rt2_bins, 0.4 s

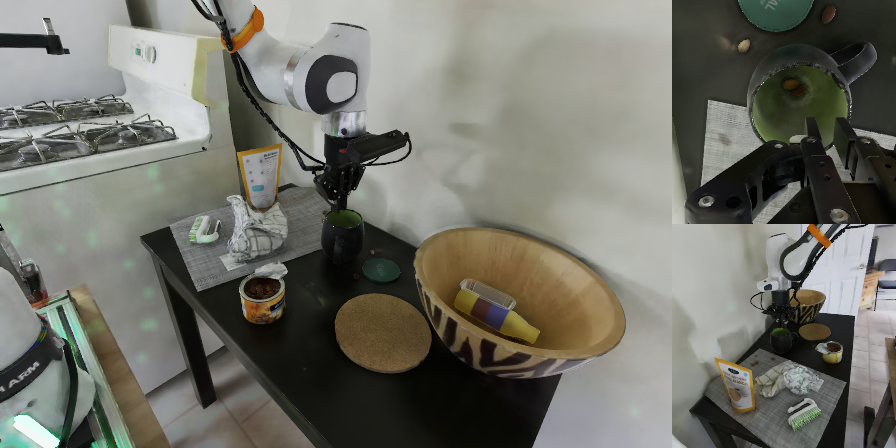R 577 13 147, 2 1 -100, -100 -1 -2, 18. Camera 108 -441 503, 61 60 -53, 72 -69 4

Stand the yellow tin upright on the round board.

0 81 123 128 129 127 129 163
